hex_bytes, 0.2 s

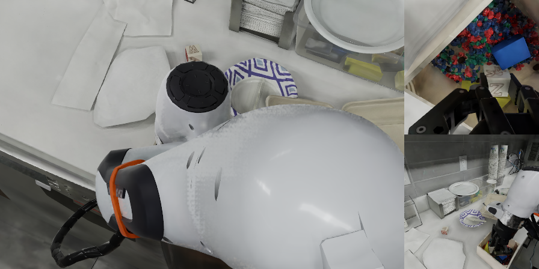R -43 764 359, -11 98 18, -91 -3 -42, 29. Camera 799, 0 88 48, 100 0 0

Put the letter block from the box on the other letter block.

7AE7F267C800800800FFF
